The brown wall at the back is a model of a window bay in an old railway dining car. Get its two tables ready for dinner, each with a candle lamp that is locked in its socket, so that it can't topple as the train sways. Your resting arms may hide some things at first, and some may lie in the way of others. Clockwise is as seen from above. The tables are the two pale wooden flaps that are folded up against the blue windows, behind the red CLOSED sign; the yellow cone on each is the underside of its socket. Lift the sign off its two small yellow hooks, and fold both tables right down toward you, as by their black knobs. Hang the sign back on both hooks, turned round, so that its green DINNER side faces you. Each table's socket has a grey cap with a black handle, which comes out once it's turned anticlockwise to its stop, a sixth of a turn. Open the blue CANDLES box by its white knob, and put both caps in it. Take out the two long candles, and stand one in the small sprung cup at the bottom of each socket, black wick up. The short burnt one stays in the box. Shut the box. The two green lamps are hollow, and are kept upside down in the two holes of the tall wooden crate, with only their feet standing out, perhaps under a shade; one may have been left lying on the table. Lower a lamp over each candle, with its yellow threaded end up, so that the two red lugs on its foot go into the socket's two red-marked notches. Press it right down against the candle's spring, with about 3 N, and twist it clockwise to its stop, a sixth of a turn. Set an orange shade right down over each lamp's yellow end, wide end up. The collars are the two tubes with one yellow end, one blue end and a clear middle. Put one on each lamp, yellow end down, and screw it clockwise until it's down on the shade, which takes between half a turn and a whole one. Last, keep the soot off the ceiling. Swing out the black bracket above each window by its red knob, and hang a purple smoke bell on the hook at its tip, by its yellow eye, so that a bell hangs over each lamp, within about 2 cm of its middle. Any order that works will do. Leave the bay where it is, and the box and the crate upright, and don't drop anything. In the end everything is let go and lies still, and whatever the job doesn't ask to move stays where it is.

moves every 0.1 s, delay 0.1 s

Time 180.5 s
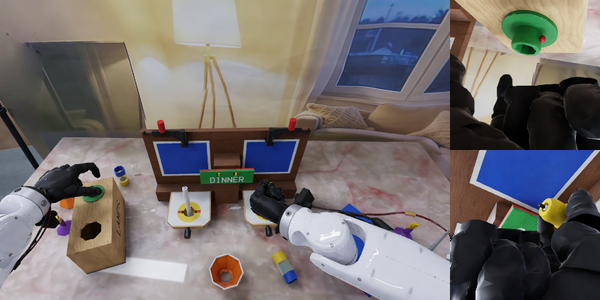C544 R532640351535551579591500460018e607590252 L410635353580550534461501592044e394606225

R499506499
R500504500500507500490
R500503499500514500490
R500504498499516500490
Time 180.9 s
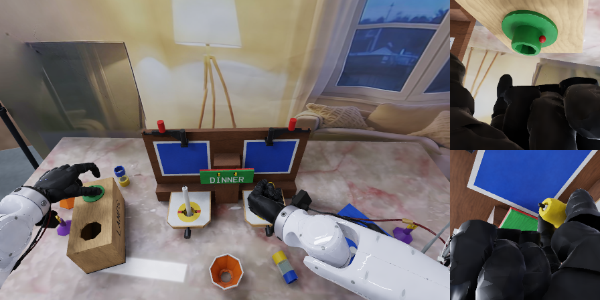C544 R531641351541550576588501452018e605593253 L410635353580550534461501592044e394606225

R499504499498516500490
R500503499499516500490
R500502500499517500490
R500502500499517501490
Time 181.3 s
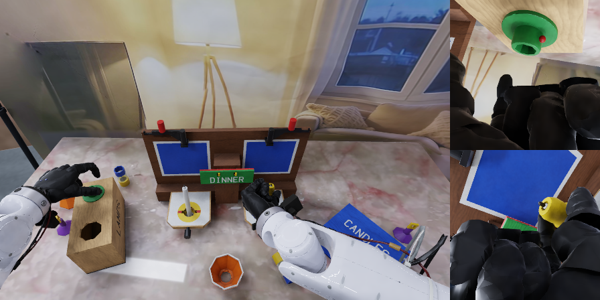C544 R531641351558551564574500433017e597600254 L410635353580550534461501592044e394606225

R500502501499516501490
R500502501499516500490
R500502501500517500490
R500502500500517501490
